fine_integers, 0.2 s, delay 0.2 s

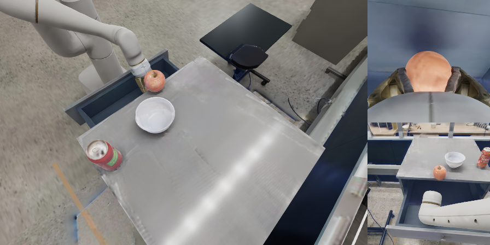R 471 -2 -171, 40 1 -92, -1 100 0, 71. Camera 975 -321 545, -30 35 -89, 75 67 1
47102,-247,-17104,-101,27292,56,7094

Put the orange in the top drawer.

46684,-488,-19135,4,27443,6,3036
